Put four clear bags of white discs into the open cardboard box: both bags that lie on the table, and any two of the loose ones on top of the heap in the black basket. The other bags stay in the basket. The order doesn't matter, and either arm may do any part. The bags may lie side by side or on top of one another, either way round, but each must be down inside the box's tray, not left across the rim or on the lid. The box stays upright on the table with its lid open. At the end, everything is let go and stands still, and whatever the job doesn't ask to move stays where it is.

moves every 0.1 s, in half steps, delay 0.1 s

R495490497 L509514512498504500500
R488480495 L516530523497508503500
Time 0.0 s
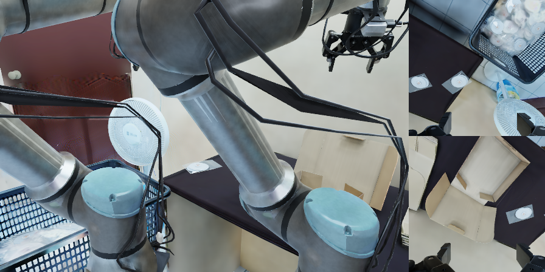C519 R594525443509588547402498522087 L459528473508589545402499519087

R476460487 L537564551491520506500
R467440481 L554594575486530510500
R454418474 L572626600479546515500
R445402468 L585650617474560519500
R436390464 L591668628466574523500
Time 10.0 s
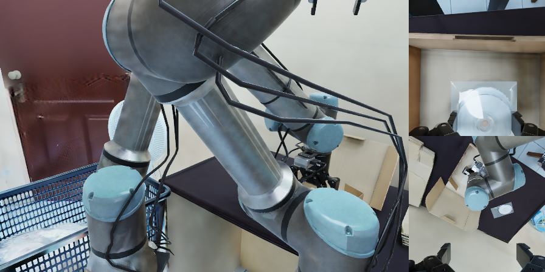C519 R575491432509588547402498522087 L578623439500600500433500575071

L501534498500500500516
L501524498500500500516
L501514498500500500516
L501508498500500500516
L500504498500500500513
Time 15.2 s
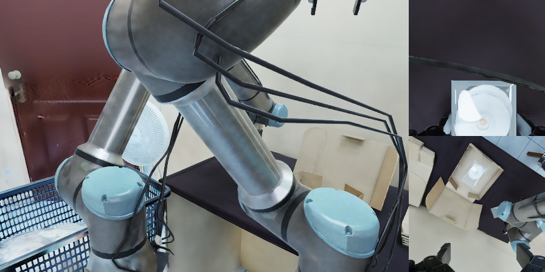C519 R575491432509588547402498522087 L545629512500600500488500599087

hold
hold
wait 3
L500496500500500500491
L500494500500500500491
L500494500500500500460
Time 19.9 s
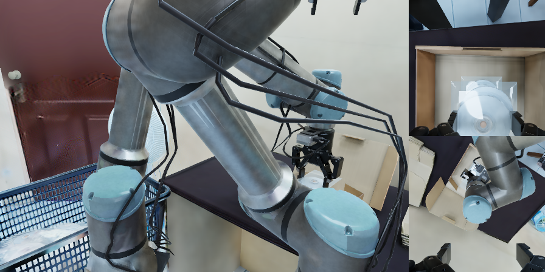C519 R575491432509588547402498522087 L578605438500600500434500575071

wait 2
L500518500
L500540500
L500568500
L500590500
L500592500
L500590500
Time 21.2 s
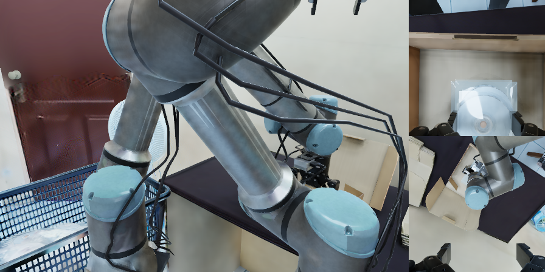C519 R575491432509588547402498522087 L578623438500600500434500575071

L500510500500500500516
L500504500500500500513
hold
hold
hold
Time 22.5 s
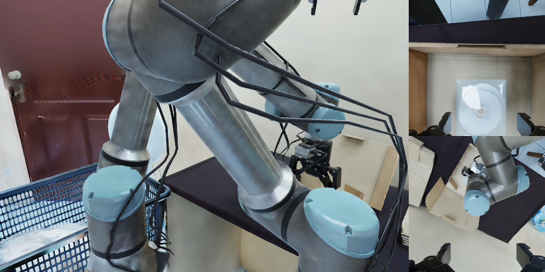C519 R575491432509588547402498522087 L576609439499600500435500576087

L320402540496538501500
L289444546495550503500
L271470548493558504500
L263486550491566504500
L259494551491572504500
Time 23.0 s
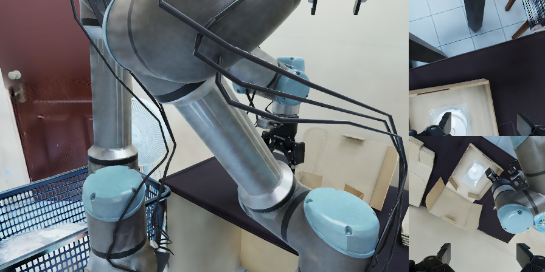C519 R575491432509588547402498522087 L547597446497600497455501589087

L257498552491576504500
L257500550491580504500
L255502550489582505500
L255502550489584507500
L255502550489584507500
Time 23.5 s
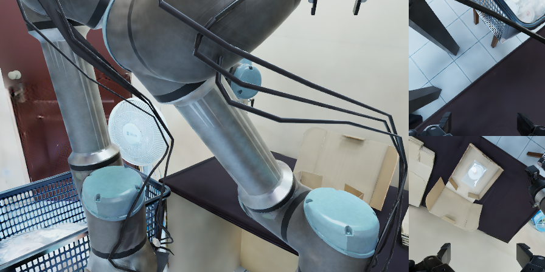C519 R575491432509588547402498522087 L511597454493600494494506600087

L255502550489586507500
L255502550489584507500
L255500550489582507500
L254504548489578505500
L254508548491574504500
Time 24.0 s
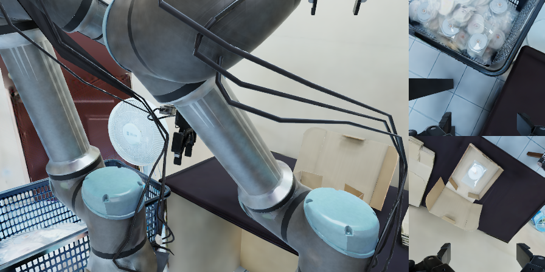C519 R575491432509588547402498522087 L474597462486599493537511592087

L258526547491568504500
L262542546493562504500
L280582542493552504500
L297614538495542503500
L342658527497528503500
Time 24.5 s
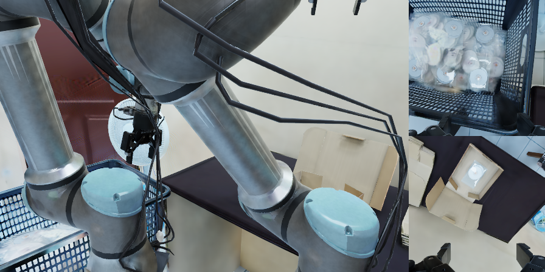C519 R575491432509588547402498522087 L439604470482598494564516575087

L383692519499518502500
L434716506498510500500
L472730497
L500724490
L515716486
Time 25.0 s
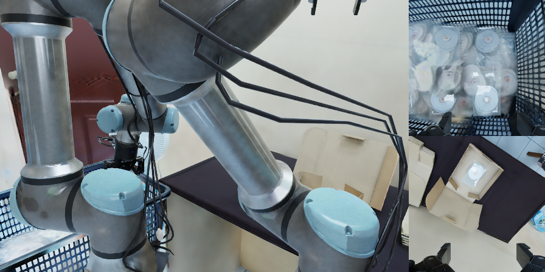C519 R575491432509588547402498522087 L427635472481598494570517569087

L521690485
L523666486
L518630489
L515600492
L509564494
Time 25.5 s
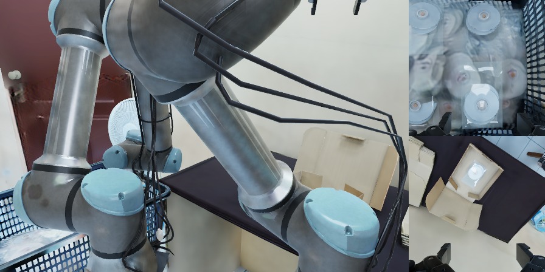C519 R575491432509588547402498522087 L429661471481598494570517569087

L507538496
L503520497
L502510500
L502504500
hold
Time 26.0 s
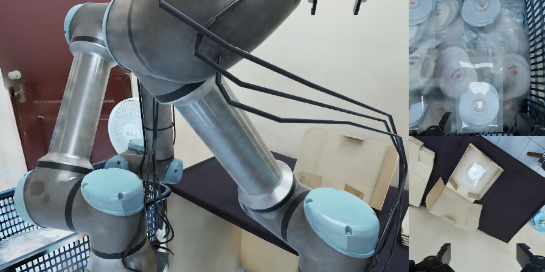C519 R575491432509588547402498522087 L430665470481598494570517569087

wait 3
L495516497
L492532492
L487554489498500500500
L482570486
L481574488
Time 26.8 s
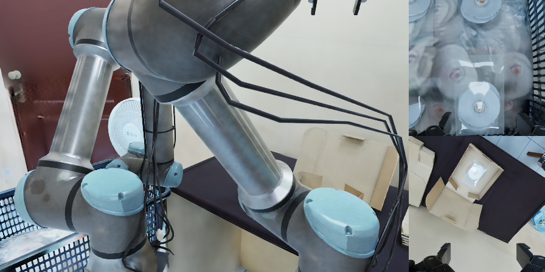C519 R575491432509588547402498522087 L429670469481598494570518569087

L482572492
L484560496
L487550497
L492534500
L494520501
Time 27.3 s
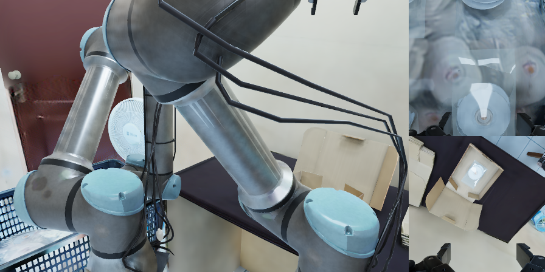C519 R575491432509588547402498522087 L427679468481598493570518569087

L496510501
L498506500
L499502502
hold
hold
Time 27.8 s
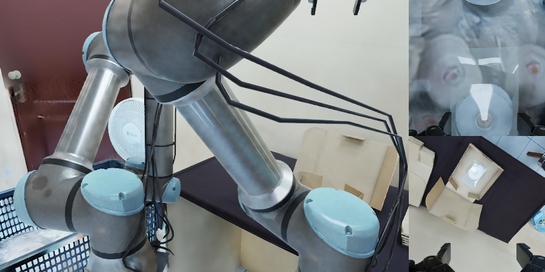C519 R575491432509588547402498522087 L427681468481598493570518569087

hold
hold
L500498500498500500491
L500496498498500500491
L500496498498500500460
L500494500500500500460
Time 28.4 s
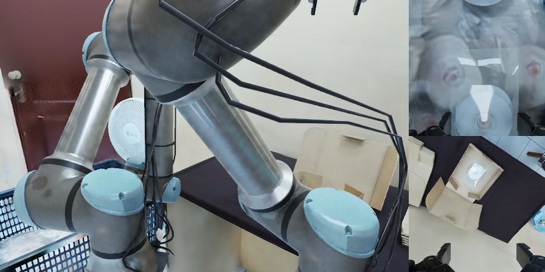C519 R575491432509588547402498522087 L427681468481598493570519569079

L500496502500500500460
L500496502500500500460
L502498500500500500460
L502498501500500500460
L502498501502500500460
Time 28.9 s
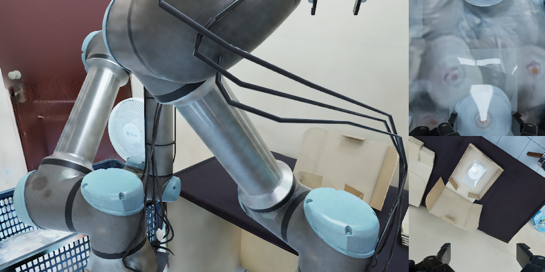C519 R575491432509588547402498522087 L427680468481598492570519569070

hold
L498480500
L496460501
L490414502
L486372503
L481328507
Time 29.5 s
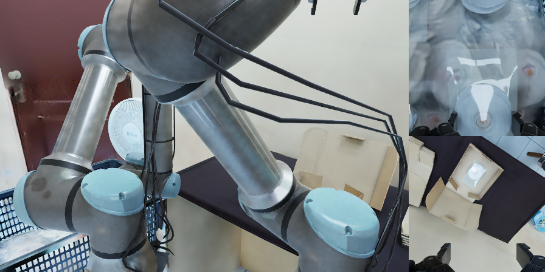C519 R575491432509588547402498522087 L427673469481598494570518569070

L479296507
L477274508
L475262506
L481256507500490498490
L489252505501480498490
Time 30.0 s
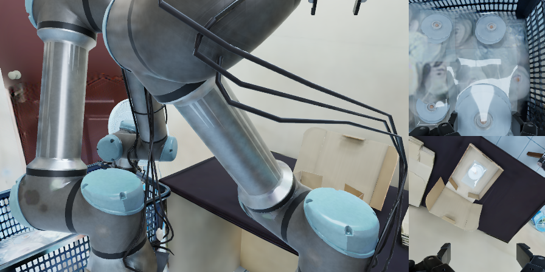C519 R575491432509588547402498522087 L424642471481598493570518569070

L522260497503468495490
L553266491505458495490
L606298478507448494490
L649328469507442494490
L688374462506436492490
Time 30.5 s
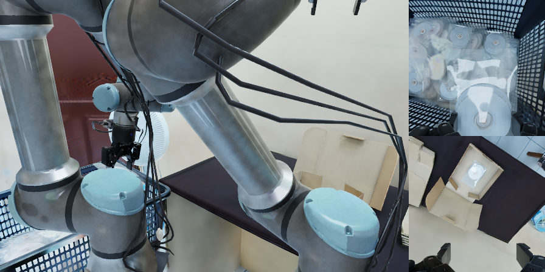C519 R575491432509588547402498522087 L431608470485599493555515582070

L712412456508432492490
L729446452508428490490
L737470450508426490490
L741484449508424490490
L742494446508422490490
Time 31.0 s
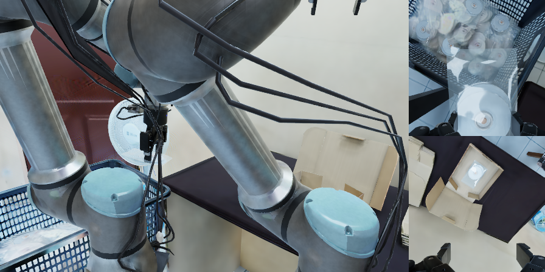C519 R575491432509588547402498522087 L465597464493600493522508597070

L744498446508420492490
L744500446510420491490
L746500445510422491490
L746502445510424489490
L747500447510426489490
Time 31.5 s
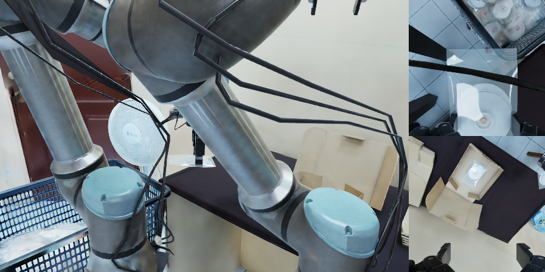C519 R575491432509588547402498522087 L501596457499600497481503598070

L747500447508430490490
L747500447508434492490
L749500449506438492490
L749502449506446492490
L749502449505452495490
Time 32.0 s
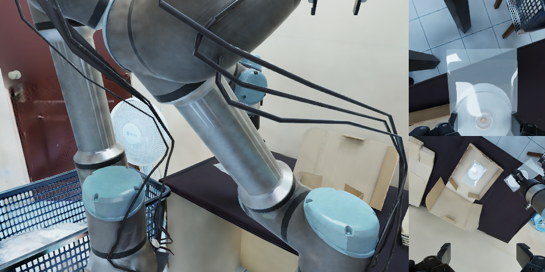C519 R575491432509588547402498522087 L538596449504600502448500586070

L735510450505466495490
L723516453503478497490
L690532459502488500490
L661546466500494500490
L616552476
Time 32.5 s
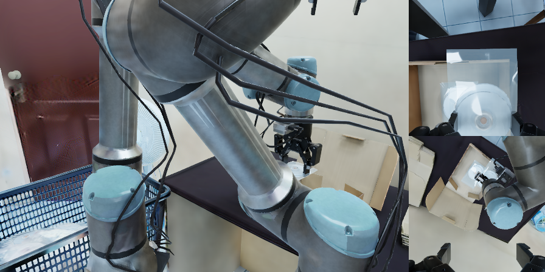C519 R575491432509588547402498522087 L571598443506600505437500577070

L578556483
L547542490
L525530494
L514518497
L506510499
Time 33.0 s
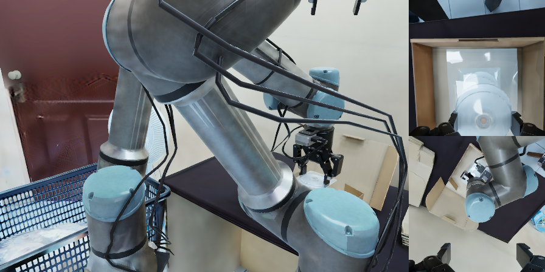C519 R575491432509588547402498522087 L581604441506600505436500577070

L504506499
L502504501
hold
hold
hold
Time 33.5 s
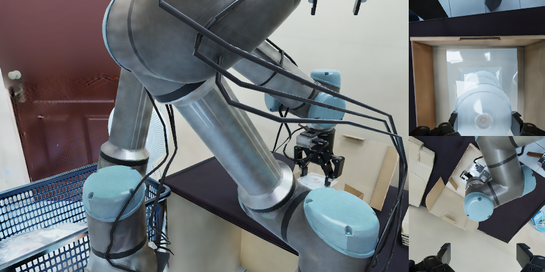C519 R575491432509588547402498522087 L581605441505600505436500577070

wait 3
L498516500
L500534500
L500558498
L498578499
L498582499
L498580499
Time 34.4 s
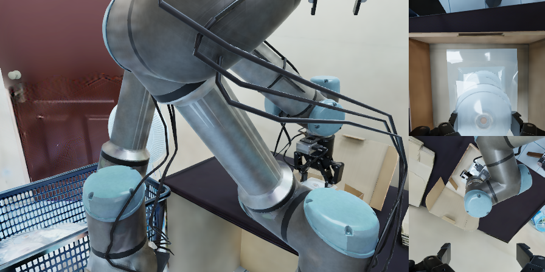C519 R575491432509588547402498522087 L582612441506600505436500577070

L498568499
L498554499
L498540499500500500518
L498526499500500500518
L498516499500500500518
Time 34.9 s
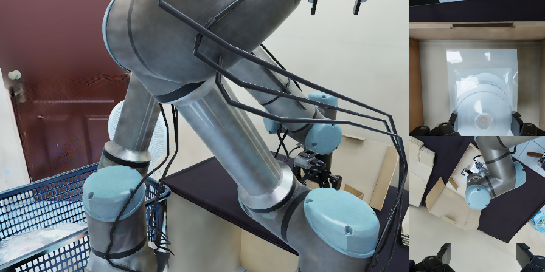C519 R575491432509588547402498522087 L582621441506600505436500577070

L498510499500500500518
L498506499500500500514
L498504499
hold
hold
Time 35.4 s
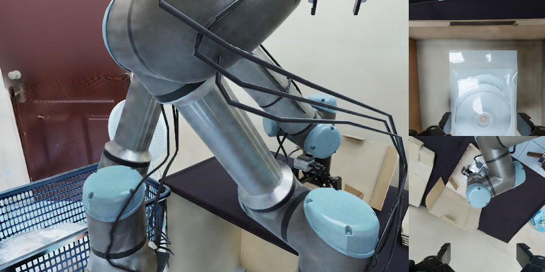C519 R575491432509588547402498522087 L581622441506600505436500577087

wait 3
L500478500
L502458500
L497412503
L495370503
L449354519500494500500
L403350532500490500500
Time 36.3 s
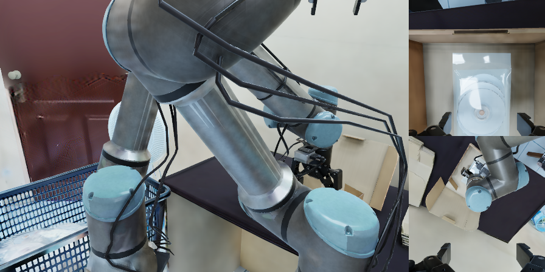C519 R575491432509588547402498522087 L580611441505600505436500577087

L349384550498478500500
L311420561496468501500
L285456565494458501500
L272478569492448502500
L266490570492440502500
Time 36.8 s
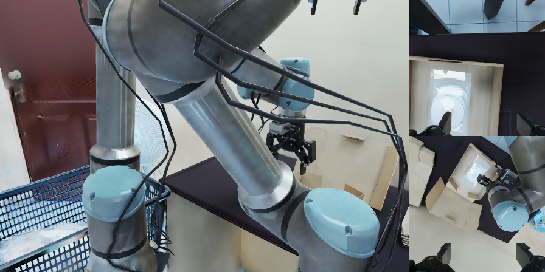C519 R575491432509588547402498522087 L555597449504600504426501567087

L264496571493436504500
L264500571491430504500
L262500569491426504500
L262502569491422504500
L262502569491420504500
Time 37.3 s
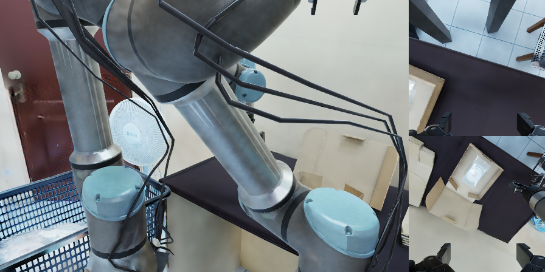C519 R575491432509588547402498522087 L520597460502600500407501537087

L262502569491418504500
L262500569488418503500
L262500569488418503500
L262500569488418503500
L264500569490420502500
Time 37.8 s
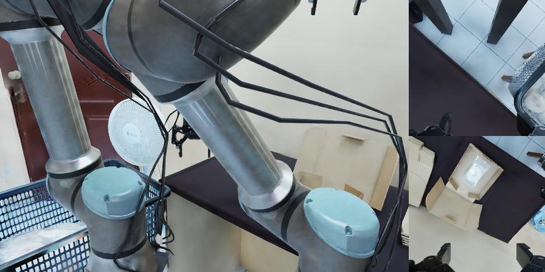C519 R575491432509588547402498522087 L484597471501600495400500495087

L264500569491420504500
L262500569491424504500
L262500569491426504500
L262506571491432504500
L263512573493436504500
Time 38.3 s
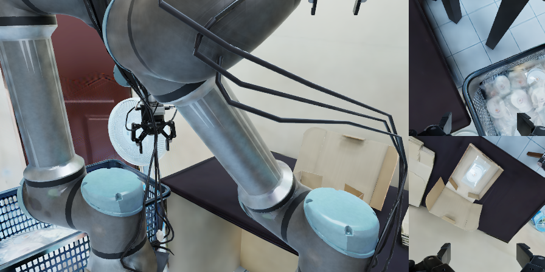C519 R575491432509588547402498522087 L449598482501600490410497456087

L267534574492442502500
L269552576494448501500
L285586574494462501500
L298614575496474501500
L330650569498484500500
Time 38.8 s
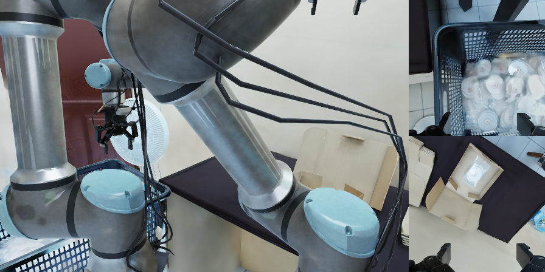C519 R575491432509588547402498522087 L416605493503599487425494434087

L357680564500492500500
L396704555
L426722549
L450720541
L466716537
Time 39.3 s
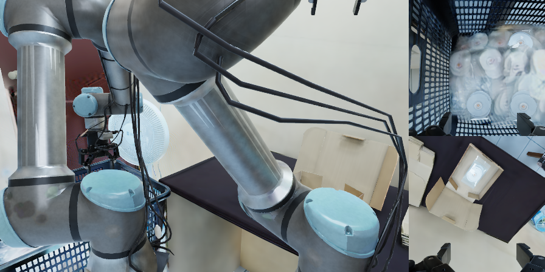C519 R575491432509588547402498522087 L398634502504599487427494432087

L475690531
L481666525
L486630520
L489600515
L492566510
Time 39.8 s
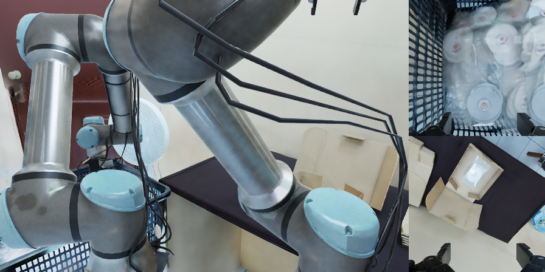C519 R575491432509588547402498522087 L396660506504599487427494431087

L493540506
L495520503
L495510503
L497504503
hold
